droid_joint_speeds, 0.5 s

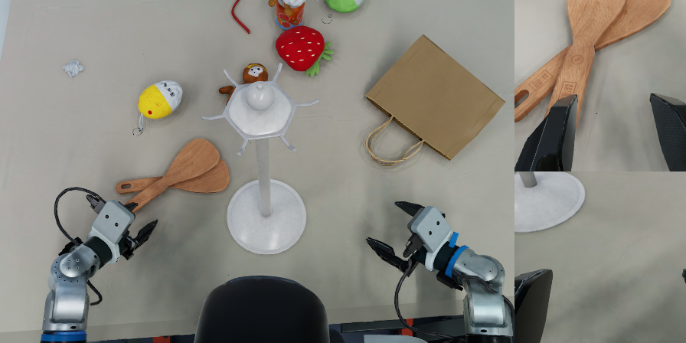R joints 13 -46 -20 -19 31 19 57, 231 -215 70, 66 62 -42, 70 -72 4, 82. L joints 10 52 22 -17 -23 26 -42, 289 208 48, 67 -52 -53, -66 -74 -12, 44. Camera -5 12 869, 40 -2 -91, -8 -100 -2

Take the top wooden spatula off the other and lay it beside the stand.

[0.00, 0.00, 0.00, 0.00, 0.00, 0.00, 0.00, 0.00, -0.80, 0.40, -0.61, 0.42, 0.03, 0.37, -0.30, 0.48]
